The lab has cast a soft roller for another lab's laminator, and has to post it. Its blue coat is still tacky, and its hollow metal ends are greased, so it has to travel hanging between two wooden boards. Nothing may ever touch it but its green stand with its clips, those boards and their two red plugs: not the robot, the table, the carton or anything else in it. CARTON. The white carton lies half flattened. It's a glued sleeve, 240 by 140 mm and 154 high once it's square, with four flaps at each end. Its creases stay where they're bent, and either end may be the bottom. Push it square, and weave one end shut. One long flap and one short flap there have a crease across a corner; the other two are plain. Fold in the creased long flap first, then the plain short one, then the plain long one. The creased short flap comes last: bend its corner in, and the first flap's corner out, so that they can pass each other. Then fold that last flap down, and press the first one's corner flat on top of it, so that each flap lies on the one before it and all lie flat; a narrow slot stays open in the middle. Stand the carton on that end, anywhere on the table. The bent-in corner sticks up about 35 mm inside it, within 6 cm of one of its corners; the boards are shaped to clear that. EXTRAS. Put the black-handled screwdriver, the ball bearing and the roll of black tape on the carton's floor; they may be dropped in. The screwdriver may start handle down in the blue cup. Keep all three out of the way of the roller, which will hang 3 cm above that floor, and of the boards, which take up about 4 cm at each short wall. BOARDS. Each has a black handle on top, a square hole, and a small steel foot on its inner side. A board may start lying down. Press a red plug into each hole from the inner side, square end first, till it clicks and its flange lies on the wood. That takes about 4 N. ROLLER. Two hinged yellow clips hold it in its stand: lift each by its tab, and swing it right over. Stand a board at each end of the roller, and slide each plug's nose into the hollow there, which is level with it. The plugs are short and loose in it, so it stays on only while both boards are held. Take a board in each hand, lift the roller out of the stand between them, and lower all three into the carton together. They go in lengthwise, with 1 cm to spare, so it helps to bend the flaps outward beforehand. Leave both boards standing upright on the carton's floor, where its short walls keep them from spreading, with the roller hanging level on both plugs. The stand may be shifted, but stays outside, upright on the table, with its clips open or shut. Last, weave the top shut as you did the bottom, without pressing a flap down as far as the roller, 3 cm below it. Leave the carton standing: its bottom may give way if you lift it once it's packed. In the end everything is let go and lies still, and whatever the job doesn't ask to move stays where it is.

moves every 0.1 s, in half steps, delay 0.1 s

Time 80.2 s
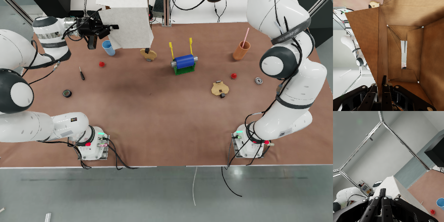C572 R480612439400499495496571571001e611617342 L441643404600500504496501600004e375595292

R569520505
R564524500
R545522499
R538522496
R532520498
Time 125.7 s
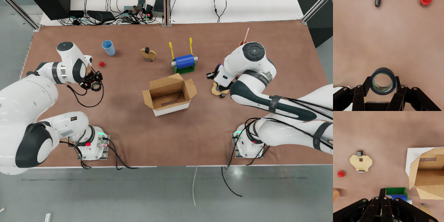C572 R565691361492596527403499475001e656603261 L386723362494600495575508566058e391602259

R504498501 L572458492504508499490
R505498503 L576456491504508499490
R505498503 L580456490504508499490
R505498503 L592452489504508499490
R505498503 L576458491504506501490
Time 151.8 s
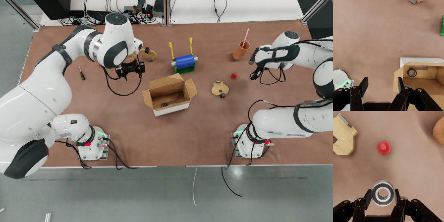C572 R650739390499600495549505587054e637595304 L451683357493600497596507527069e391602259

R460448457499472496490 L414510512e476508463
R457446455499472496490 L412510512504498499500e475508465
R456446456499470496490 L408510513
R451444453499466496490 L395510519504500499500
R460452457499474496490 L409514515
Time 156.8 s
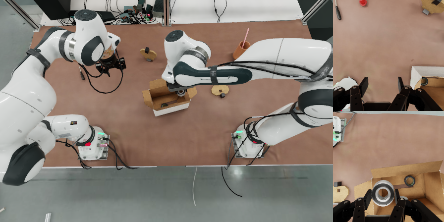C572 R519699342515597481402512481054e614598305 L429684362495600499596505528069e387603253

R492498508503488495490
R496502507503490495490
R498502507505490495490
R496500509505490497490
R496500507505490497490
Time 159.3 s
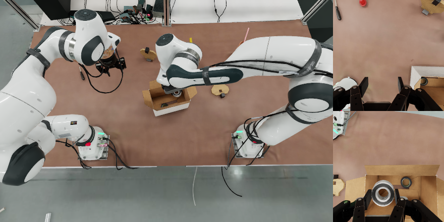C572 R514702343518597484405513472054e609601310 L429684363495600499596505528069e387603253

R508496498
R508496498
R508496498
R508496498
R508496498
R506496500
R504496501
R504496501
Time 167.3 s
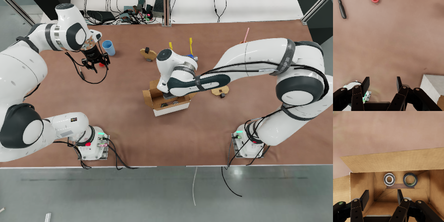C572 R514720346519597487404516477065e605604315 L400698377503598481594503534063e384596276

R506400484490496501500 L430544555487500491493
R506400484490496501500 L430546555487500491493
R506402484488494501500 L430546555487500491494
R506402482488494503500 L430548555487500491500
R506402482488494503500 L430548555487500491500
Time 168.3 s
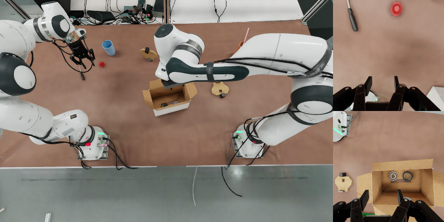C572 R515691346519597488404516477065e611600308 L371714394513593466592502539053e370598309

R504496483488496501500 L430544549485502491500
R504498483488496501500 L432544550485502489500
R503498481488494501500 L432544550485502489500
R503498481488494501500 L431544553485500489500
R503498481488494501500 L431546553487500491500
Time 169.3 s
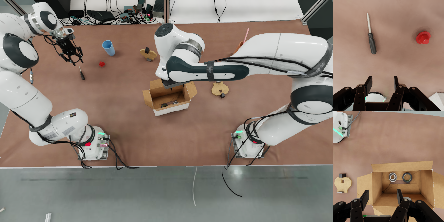C572 R515691346519597486404516476065e611600308 L342729410523584451590501544053e350619339

R501498487492496502500 L432546559487500491500
R501498489492496502500 L432546559487500491500
R501498489492496502500 L438544555489502490500
R501498489492496502500 L447540551492502492500
R501498489492498502500 L458536546494502493500
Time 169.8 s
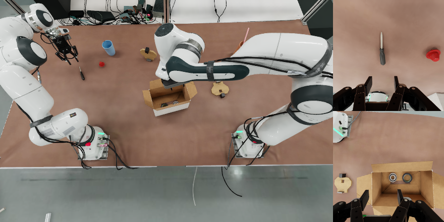C572 R515691345519597486404515476065e611600308 L328737417528579445589501546053e342636351

R501498489494498501500 L476524535497504495500
R502498491 L491522521499506496500
R502498493 L502522510500506498500
R504498493 L509520502501506498500
R504498493 L512518497501506498500
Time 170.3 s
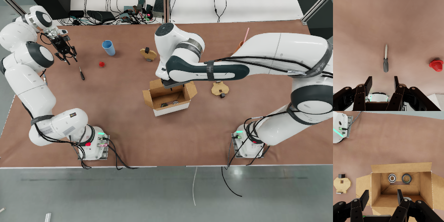C572 R515691345518597485404514475065e611600308 L324742420530576443588501547053e339647355

R505498495 L511518495502506500500
R505498495 L511520495502506500500
R505498495 L511522493502506500500
R503498495 L511524493502506500500
R503498497 L511520495504506499500
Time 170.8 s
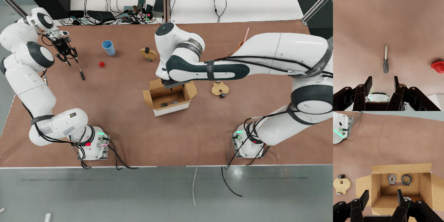C572 R515691344518597484404514475065e611600308 L324744418530576442588501547053e339648356

L510516498504506499500
L508512498504506499500
L508508500504506499500
L508506500504506499500
L508506500504506499500
L508506500504506499500
L508506500504506499500
L508506500504506499500
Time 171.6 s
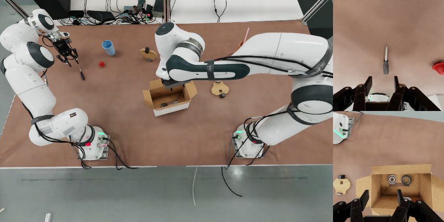C572 R515690344518597484404514475065e611600308 L325745418530576442588501547053e339648356

L510506499502506500500
L508502498
L508496498
L504494499e515486500
L502494500
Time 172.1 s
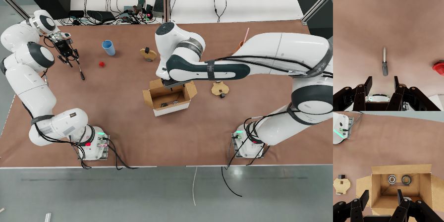C572 R515690344518597484404514475065e611600308 L325747418530576442589500545053e340648356

L502494500
L507492502
L509490504
L509490504
L509490504
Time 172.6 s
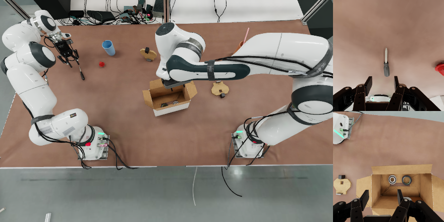C572 R516690344519597484404514475065e611600308 L325747418528576441590501544053e340648356

L509490504
L509490504
L509494502
L506496499
L505500497
L503502497
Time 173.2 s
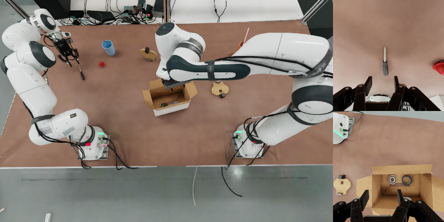C572 R516690344519597484404514475065e611600308 L325745418528576442590501544053e341647356

L503502497
L503502497
L504502499
L512522482
L520542466502500500500
L518538466
L522540457
L520534458
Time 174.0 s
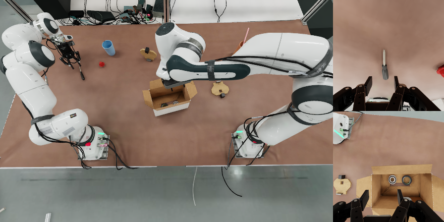C572 R516690344519597484404514475065e611600308 L327752415527577442590501544053e341645355

L519532462
L518528466
L517524471
L514520476
L513516480
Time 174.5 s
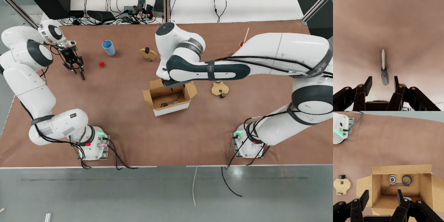C572 R515690344519597484404514475065e611600308 L329758409527577442590502544053e342642354

L511510487
L512510489
L512510489
L512512489
L510510489
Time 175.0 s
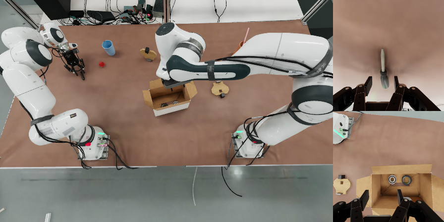C572 R515690344518597484404514475065e611600308 L330761407527577442590502544053e342641353

L508506492
L507500496
L506498499
L506496500
L506496500501500498460
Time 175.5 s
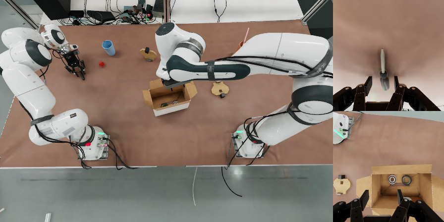C572 R515690344518597484404514475065e611600308 L331762406527577442590502544053e342640353

L506498500501500498460
L506498500501500498460
L507500502501500498464
L507500502501498498480
L507500502501498498483
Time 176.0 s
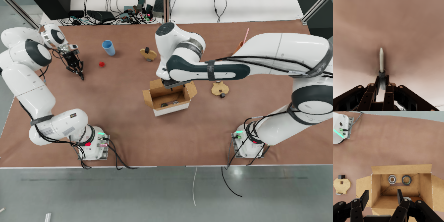C572 R515690344518597484404514475065e611600308 L331761406527577442590501543016e342640353

L507500502501498498484
L507500502501498498484
L507500502
L504500501
L504500501
L504500501
L504500501
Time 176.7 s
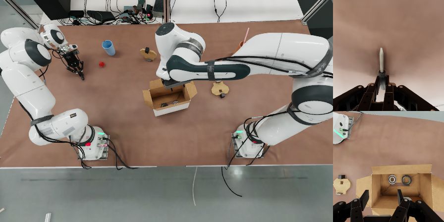C572 R515690344518597484404514475065e611600308 L331761406528577442590501544016e342640353

L504500501
L504500501
hold
hold
hold
hold
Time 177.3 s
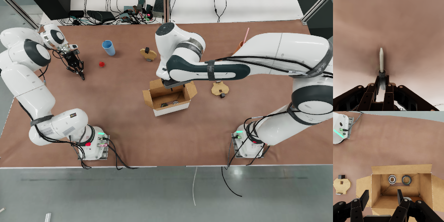C572 R515690344518597484404514475065e612599307 L332761406529577443590500544016e342639352

hold
R528498511 L501474498500502500490
R555494523501500504500 L505448497500504502490
R580490531503500505500 L509424496500506502490
R596486535505500505500 L533420483503512503490
R602484534508500506500 L555426471503518505490
R601484530510500506500 L575440462504522507490
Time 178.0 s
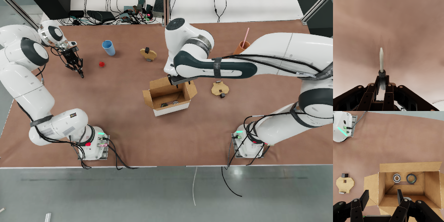C572 R526690350517597484404512474065e617597302 L335752407527578444591499542016e344633350

R575488520507500504500 L559462464504520507490
R573490518507500504500 L559470464504522509490
R573490520505500505500 L557472465507522511490
R581490527505500505500 L563470465509524512490
R568492522505500505500 L548474471507520513490
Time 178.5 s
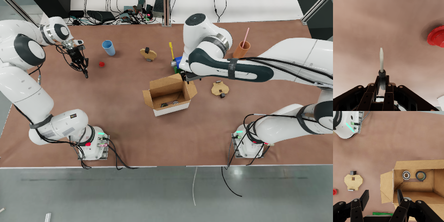C572 R540688355514598487404511474065e625595293 L350746402520581444595498531016e351622343

R570490521505500505500 L552470470507520513490
R573488520506500507500 L554468470509520512490
R581486525506500507500 L562466469510522514490
R567488520505500505500 L547472475509518512490
R570486521505500505500 L550468477510518514490
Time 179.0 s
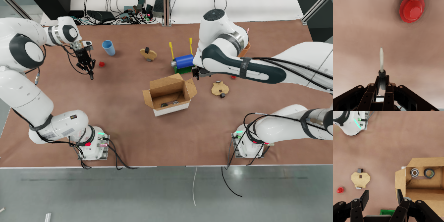C572 R554687360512599490404509475065e632595285 L364741396511584446598499519016e359613336

R570486521505500505500 L554468476510518514490
R577486526506500507500 L562464476512520514490
R564488523505500505500e542504473 L547470482510516514490
R568488524505500505500e547504473 L551468481512516514490
R572488525507498504500 L553466482514518513490
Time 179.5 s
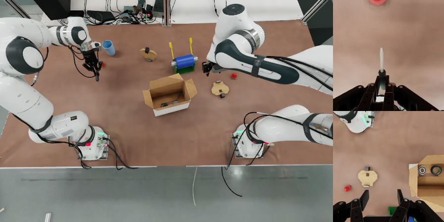C572 R566685365508599491403505476065e637595279 L376737391503586450600502508016e366607329

R582486529509498504500 L563464482514520513490
R568488522509496502500 L550468485511516512490
R544490511508496498500e544504493 L554466486513516511490
R522492505505496497500e536502505 L556464486515516511490
R507494502505496497500 L566462485515518511490
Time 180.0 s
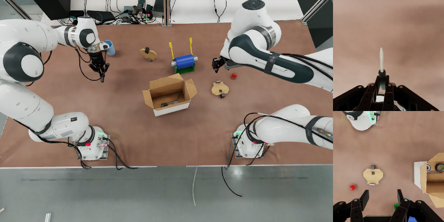C572 R577684368504600493403502476065e643596276 L389732387495589455600504497016e372603321

R501496504505498497500 L553466488513514509490
R503496505505500495500 L559464487515516509490
R505496505505502495500e523500519 L563462488515516509490
R505496505505502495500e526500520 L575460485517518508490
R505496505505502495500 L562464490514514507490
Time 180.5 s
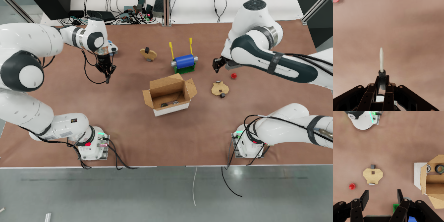C572 R576684368504600493403502474065e645596277 L401728382487591461599508486016e377600314

R503496503505502495500 L565462489514514507490
R503496505505504495500 L568460491516514506490
R503496505505504495500 L578456488516516506490
R506496507507504494500e524500521 L564462492514512505490
R506496507507504494500e526500522 L568460491516514504490
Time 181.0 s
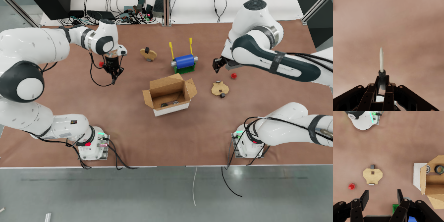C572 R576684368504600492404502474065e647596278 L414723378480593469596512476016e381598307

R503496505505504495500 L572458490516514504490
R501496504505504495500 L581456487517516504490
R503496505505504495500 L566460491515512502490
R505494505507504494500 L570458492515514502490
R505494505507504494500e521502517 L575456493515516502490
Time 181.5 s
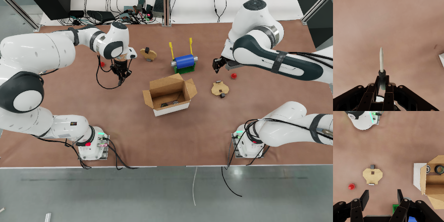C572 R576684368504600492404501474065e650596280 L427719374476594477593515467016e384597302

R505494505507504494500e524502521 L584452491517518502490
R503494505505504495500 L571456496515514502490
R503494503505504495500 L576452499517514504490
R505494505505504495500 L579450500517516504490
R506494507507504494500 L589446500519518503490
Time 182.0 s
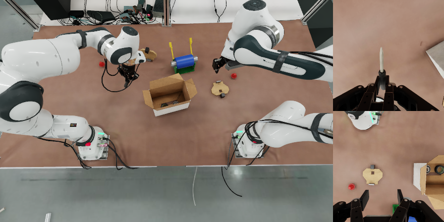C572 R576684368504600492404501474065e652596282 L439715369474595486589519458016e386596298

R506494507507504494500 L575452503515514502490
R506494507507504494500e521502517 L579450500515514502490
R505494505507504494500e524502521 L580448498515514502490
R503494505505504495500 L588444496515516502490
R503492503505504495500 L576450499513514503490
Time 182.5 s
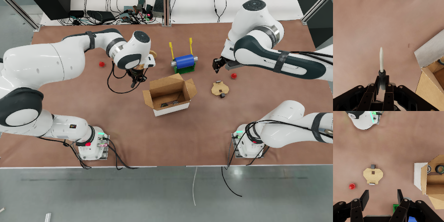C572 R576685368504600492404502474065e653596283 L452710365472596497584523451016e387596296

R505492505505504495500 L581450496513514503490
R506492507507504494500 L586452496513514503490
R508492506507504494500 L597452494513516501490
R508492506507504494500e520504515 L584460497509512502490
R505492505507504494500e521504517 L590460495508512500490
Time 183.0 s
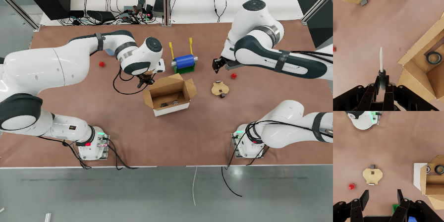C572 R576685368504600492404502474065e654597284 L465704361471595509578529444016e389597295

R505492503505504495500 L592458497508514500490
R505492503505504495500 L604456494510516499490
R507492504505504495500 L588460496506512500490
R507492504504504493500 L590460495506510500490
R507492504504504493500 L584462499506510500490
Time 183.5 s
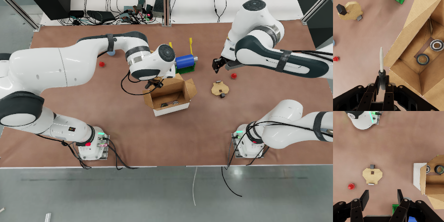C572 R576685368503600492404501474065e655597285 L477699357472594518571533437016e392598299

R507492504506504492500e519504516 L583464501508510498490
R507492504506504492500e519504518 L579468500506508499490
R507492504505504495500 L568470501506506499490
R507492502505504495500 L557480506
R507490504505504495500 L550490508
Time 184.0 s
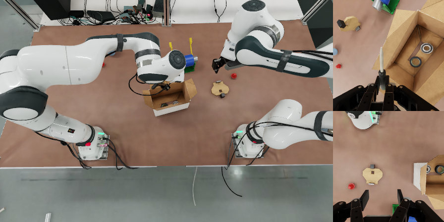C572 R576685368503600492404501473065e656597286 L487696354474593524566535433016e395599303

R509492504504504493500 L542496512502498500490
R507492504504504493500 L538500513502498500490e527518534
R507492504504504493500 L538500513e526516530
R507492504504504493500e516504514 L536500513504498499490
R509492504504504493500e519504516 L537498515
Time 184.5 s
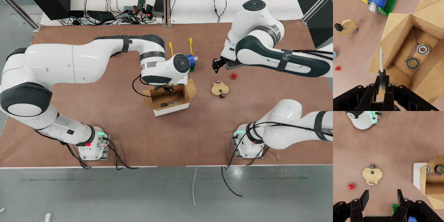C572 R576685368503600492404501473065e657597287 L491698353474593525564536432016e397601306

R507492504504504493500 L531494517
R509490504505504495500 L528492520
R509490504506504492500 L526488522
R509488504506506492500 L524488523
R509490504506506492500 L524488521
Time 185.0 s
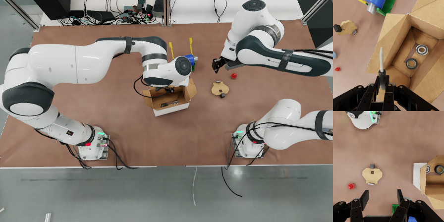C572 R576685368503600493404501473065e658597288 L492699352474593525564536432016e398601307

R509490502504504493500 L524488521
R509490504504504493500 L524488521
R509490502504504493500 L524488521
R509490502504504493500 L524490521
R509490502504504493500 L524490521
R509490502504504493500 L521490517
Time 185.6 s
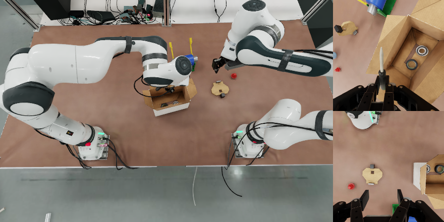C572 R576685368503600493404501474065e658597288 L492699353474593526564537433016e398601307

R509490502504504493500 L518490514
R507490502505504495500 L516490513
R505492503 L514488513
R503494503 L514488513
R503496503 L514488513
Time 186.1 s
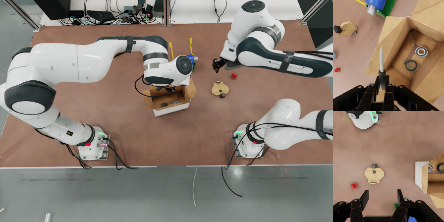C572 R576684368505600495403504475065e659598288 L493699353475593526564536432016e398602308

R503498503 L514488513
R503498503 L514488513
L514488513
L513490511
L510494508
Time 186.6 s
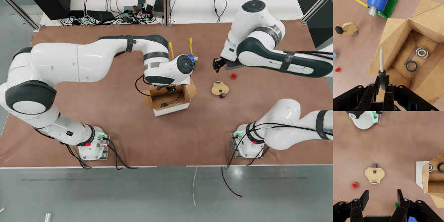C572 R577684368506600495403505476065e659598288 L494698354474593526565537434016e399602308

L505498505
hold
hold
hold
L495498497
